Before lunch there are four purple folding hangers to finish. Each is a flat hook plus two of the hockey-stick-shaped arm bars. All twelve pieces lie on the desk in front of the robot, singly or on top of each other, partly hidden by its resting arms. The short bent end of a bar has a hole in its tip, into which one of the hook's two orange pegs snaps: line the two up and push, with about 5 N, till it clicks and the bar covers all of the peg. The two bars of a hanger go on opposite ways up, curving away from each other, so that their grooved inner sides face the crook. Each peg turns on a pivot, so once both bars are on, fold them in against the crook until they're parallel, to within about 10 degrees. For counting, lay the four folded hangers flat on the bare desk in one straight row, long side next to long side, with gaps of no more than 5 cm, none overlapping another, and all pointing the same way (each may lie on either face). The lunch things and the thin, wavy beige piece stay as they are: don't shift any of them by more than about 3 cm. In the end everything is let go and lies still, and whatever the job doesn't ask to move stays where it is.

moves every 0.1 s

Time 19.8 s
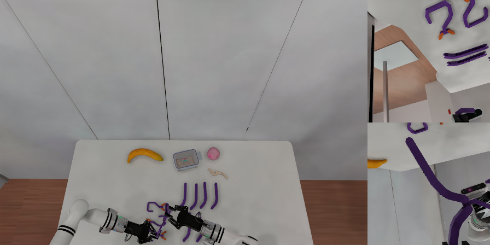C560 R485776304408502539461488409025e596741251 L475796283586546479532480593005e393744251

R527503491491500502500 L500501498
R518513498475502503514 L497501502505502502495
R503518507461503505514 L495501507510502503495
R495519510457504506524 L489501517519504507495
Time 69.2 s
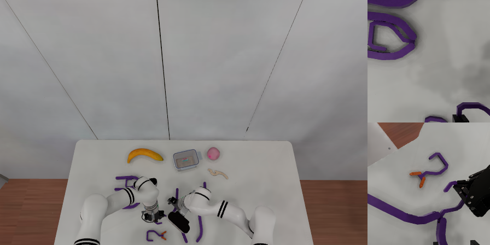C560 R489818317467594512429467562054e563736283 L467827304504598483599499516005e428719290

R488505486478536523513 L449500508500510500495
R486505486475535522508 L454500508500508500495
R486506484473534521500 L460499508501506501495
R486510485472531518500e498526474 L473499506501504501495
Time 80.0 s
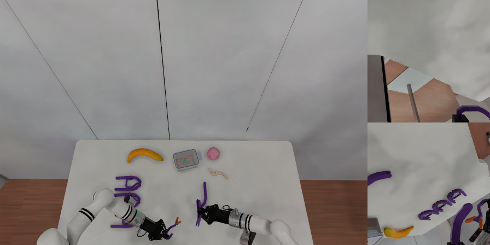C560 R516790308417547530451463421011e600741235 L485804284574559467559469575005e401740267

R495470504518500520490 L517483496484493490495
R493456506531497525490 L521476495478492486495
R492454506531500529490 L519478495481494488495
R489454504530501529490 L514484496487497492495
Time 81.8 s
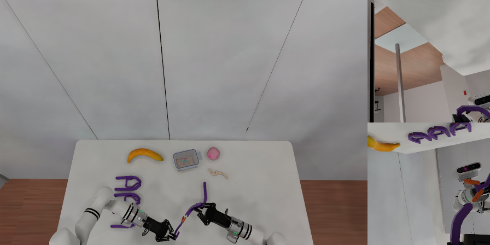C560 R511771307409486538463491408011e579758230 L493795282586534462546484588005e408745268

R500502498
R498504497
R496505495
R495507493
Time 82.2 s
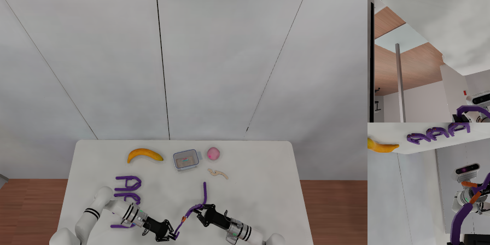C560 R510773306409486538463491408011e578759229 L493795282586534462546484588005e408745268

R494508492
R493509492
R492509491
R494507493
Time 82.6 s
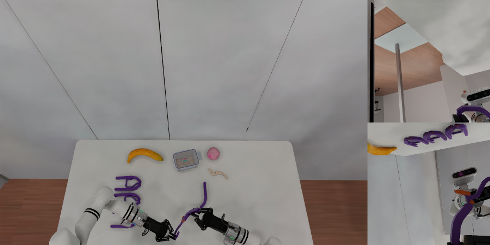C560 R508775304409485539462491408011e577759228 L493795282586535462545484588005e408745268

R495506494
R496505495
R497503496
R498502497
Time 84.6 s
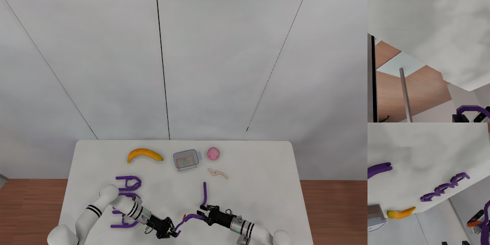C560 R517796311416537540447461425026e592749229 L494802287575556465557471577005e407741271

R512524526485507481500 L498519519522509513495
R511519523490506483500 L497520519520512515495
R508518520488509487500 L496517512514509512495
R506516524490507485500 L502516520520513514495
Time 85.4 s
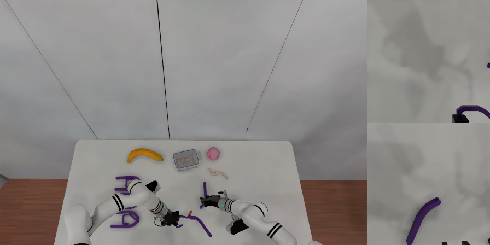C560 R525817328458584534412470464026e593736261 L492817300536592483589472537005e422730284

R508534533484521475500 L497527523519522523495
R499532536487521473500 L503527526519527526495
R495523524491515481500 L503519517513520520495
R491514514495509489500 L504512509508513513495
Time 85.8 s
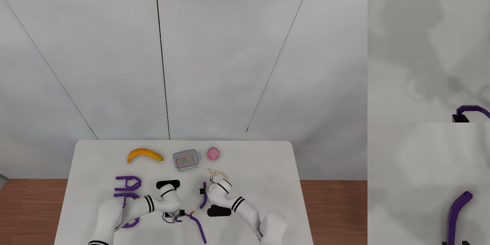C560 R529829340496597525400498494026e569736282 L492826308504600498600496505005e443726288

R495507505497505495500 L500506505503506507495
R493501500 L500501501501502503495
R496499500
R497499500
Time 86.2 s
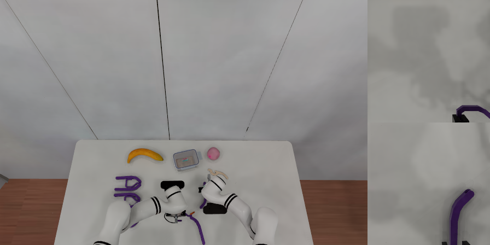C560 R529830341500597524400501496026e563736284 L492827309500600500600500502005e449726287

R496499500
R496499500
R497499500
hold
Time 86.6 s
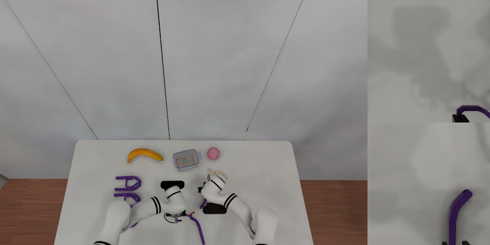C560 R528830340500597524400501496026e563736284 L492827309499600500600501502005e449726287

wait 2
R499503496
R499507493
R501515491
R501519492
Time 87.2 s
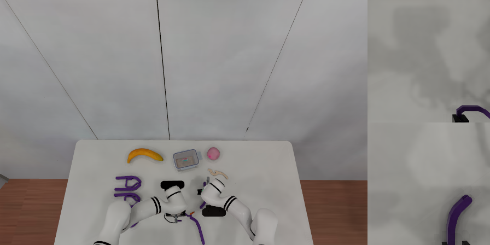C560 R527833338499597524400500496026e563738283 L492827309499600500600501502005e449726287

R501517495
R501513498
R501509499500499500495
R501508499500499500495
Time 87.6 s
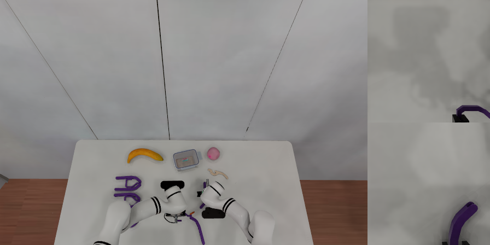C560 R527838338499597524400500496024e562740282 L492827309499600500600501502005e449726287

R502506499500500500491
R501504499500500500493
R501503499500500499480
R502502499500500499484
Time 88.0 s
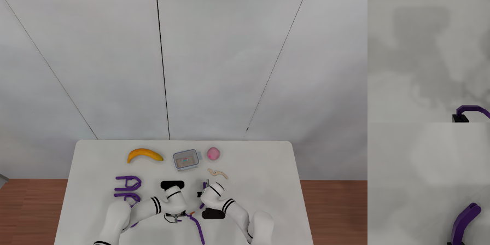C560 R527839338499597524400500496012e561740281 L492827309499600500600501502005e449726287

R501501499500500500490
R501500499500500500490
R501496500500500500490
R501493500
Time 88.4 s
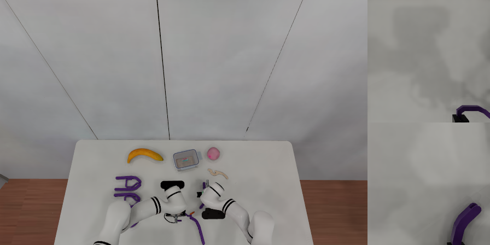C560 R527838337499597524400500495012e562740281 L492827309499600500600501502005e449726287

R504481498500503500490
R504470497500506500490
R508473488500517499490
R509480479500528499490
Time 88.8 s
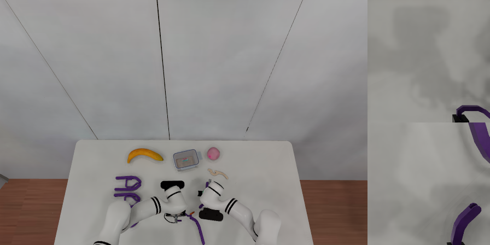C560 R528828333503597524401499516012e566738282 L492827309499600500600501502005e449726287

R499491481500516499490
R491497489500503499490
R492500494
R496499498
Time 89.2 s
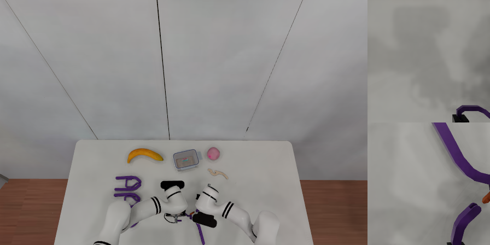C560 R526827329506597523403500525012e565739281 L492827309499600500600501502005e449726287

hold
hold
hold
R498500500
R496500500499501501490
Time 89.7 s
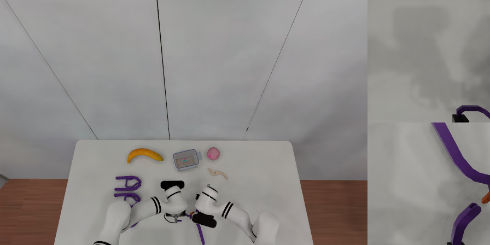C560 R526827329506597523403500525012e565739282 L492827309499600500600501502005e449726287

R494500498
R493500497
R491500494
R489500494
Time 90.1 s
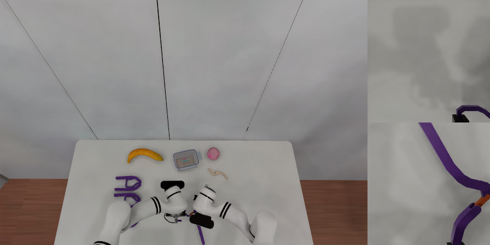C560 R523827327505597522403499526012e563739282 L492827309499600500600501502005e449726287

R493500496e497498502 Le499500500
R497500499e500494504 Le499500500
Re502492505 Le499500500
Re502491505 Le499500500
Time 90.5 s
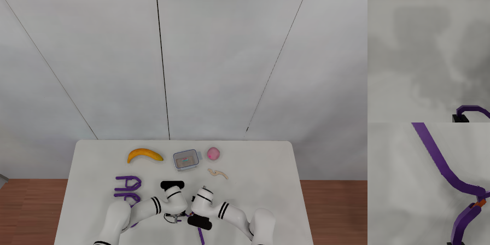C560 R521827326505597522403499525012e562737283 L492827309499600500600501502005e449726287

R497499499
R497499499e499495503 Le499500500
R498500498e500492505 Le499500500
R499499500e501490506 Le499500500
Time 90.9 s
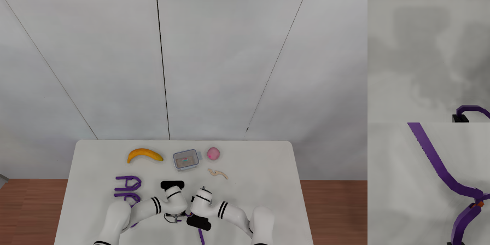C560 R521827326505597522403499525012e562735285 L492827309499600500600501502005e449726287

Re501490506 Le499500500
Re500489506 Le499500500
Re500489506 Le499500500
Re500489506 Le499500500
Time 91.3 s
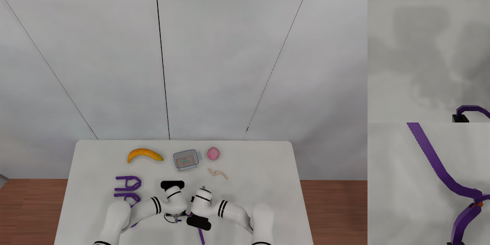C560 R520827326505597522403499525012e562732287 L492827309499600500600501502005e449726287

R496500498
R496500498
R497501498
R498501498
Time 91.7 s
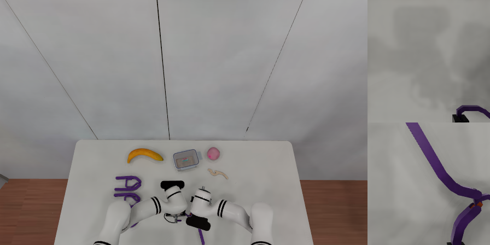C560 R520827326506597522403500526012e562731287 L492827309499600500600501502005e449726287

R498500498
R498500498
R498501498
R498501499
hold
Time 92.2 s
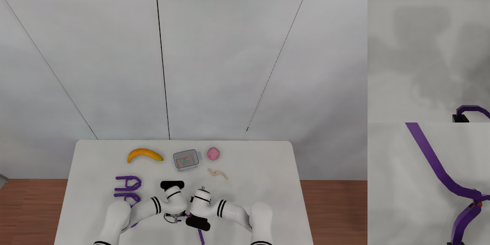C560 R520827326506597522403500525012e561731287 L491827309499600500600501502005e449726287

hold
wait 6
R501500500
R503500501
R508500504
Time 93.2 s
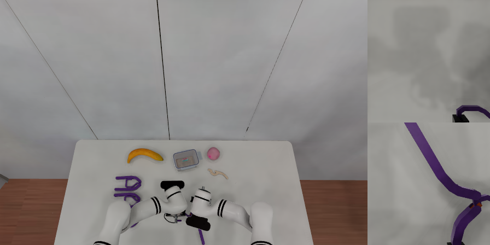C560 R520827326505597522403499525011e562730288 L492827309499600500600501502005e449726287

R513500507
R517500509
R520500510 L498500499
R520499510501501497490 L496501499
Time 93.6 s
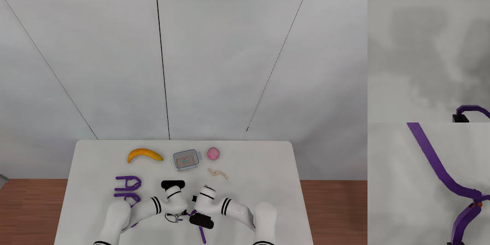C560 R522827327502598521403497524012e564730287 L493827310501600501600499502005e449726287

R519499510502501497490 L495501498
R517499509502501497490 L494501497
R517499508502501496490 L493501496
R516498508502501496490 L493501496
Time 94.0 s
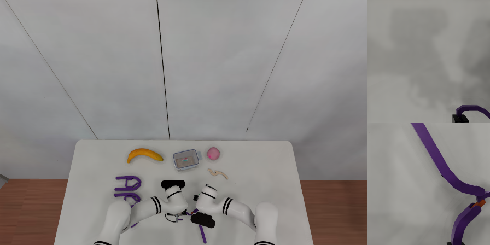C560 R524827329503598522403497525012e565730287 L492827310500600501600500502005e449726287

R514499507501501496490 L494501497
R506500501
R504500500
hold
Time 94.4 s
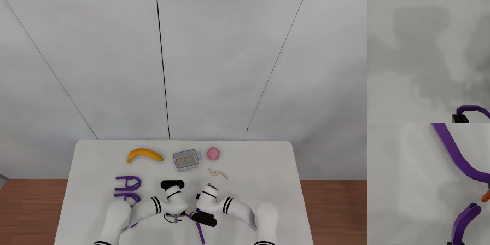C560 R526827329505597522403500525012e565729287 L492827309499600500600501502005e449726287

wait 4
R498501499499500501490
R495503498497501501490
R493502497
R490500496
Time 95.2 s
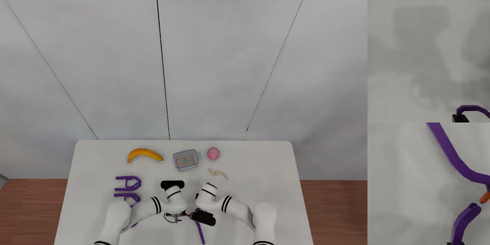C560 R525828329505598520404500527012e564730287 L492827309499600500600501502005e449726287

R490500494
R488500493
R488499493
R491500495e496498502 Le499500500
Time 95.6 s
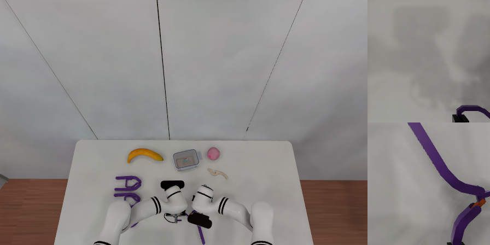C560 R521828327505598520404500527012e562730288 L492827309499600500600501502005e449726287

R496500499e498494503 Le499500500
Re499492504 Le499500500
Re500491504 Le499500500
Re500491504 Le499500500
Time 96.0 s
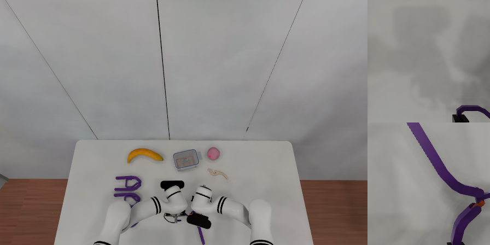C560 R521828326505598520403500526012e561727289 L492827309499600500600501502005e449726287

R495499498
R496499498e497493504 Le499500500
R497500498e497490505 Le499500500
R498500499e497489505 Le499500500
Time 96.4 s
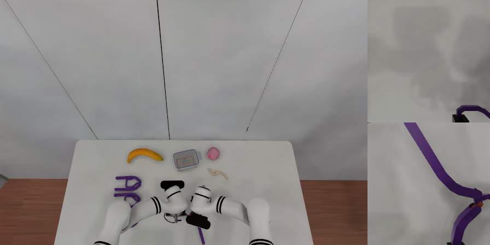C560 R520828326506598520404500526012e560725290 L492827309499600500600501502005e449726287

R498500499e497489505 Le499500500
R496500497
R496499498
R497500498
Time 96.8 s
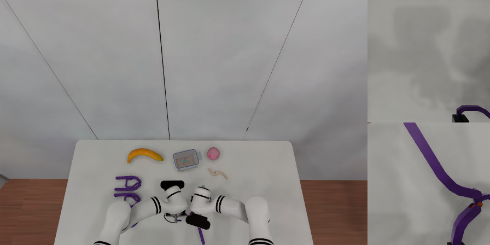C560 R520827326506598520404500526011e559723291 L492827309499600500600501502005e449726287

R497500498
R497500498
R497500498
R497500498
R497500498
R498500499
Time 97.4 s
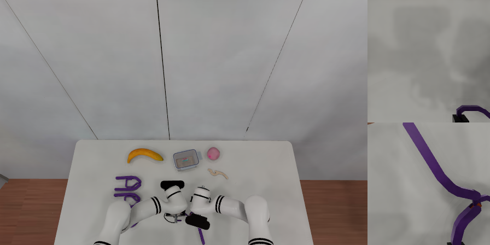C560 R520827326506598520404500526011e558723291 L492827309499600500600501502005e449726287

hold
hold
hold
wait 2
R499500498 L497501496
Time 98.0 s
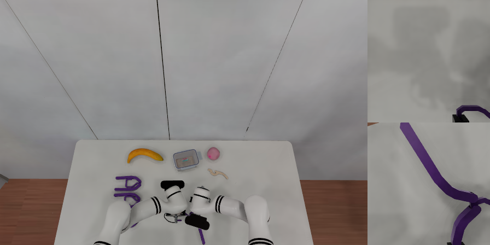C560 R519827325505598519404500526011e558723291 L492827309499600500600501502005e448726287

R497500495 L495501493
R494500492 L493500491
R492500491 L491500491
R493500492 L491500491
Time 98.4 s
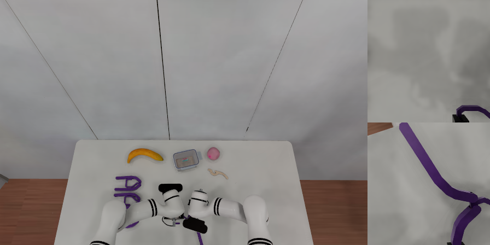C560 R517827322505598519404500527011e557723291 L490827306499600500600501502005e444727287

R494500493e499507498 L493500492
R495500496e500507497 L495500496
R496501497 L497500498
R497501498
